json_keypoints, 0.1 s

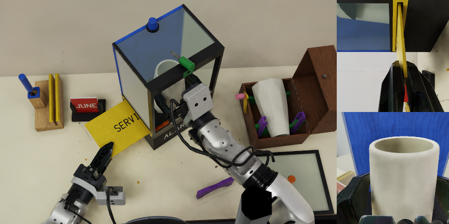R 407 -31 172, 84 54 -1, 54 -84 0, 67. L 299 98 81, 85 -52 0, 0 -1 -100, 3. Camera -9 2 875, 44 -4 -90, -5 -100 1
{"right": {"points": [305.8, -95.6, 172.6, 383.8, 5.4, 171.8, 430.3, -67.7, 171.9]}, "left": {"points": [196.0, 160.7, 80.7, 298.5, 98.3, 69.3, 298.6, 98.4, 92.2]}}

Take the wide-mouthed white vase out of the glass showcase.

{"right": {"points": [306.0, -94.6, 171.1, 393.1, -8.9, 171.0, 418.7, -47.4, 170.6]}, "left": {"points": [204.1, 146.8, 81.2, 305.9, 83.3, 71.4, 305.9, 83.4, 91.4]}}
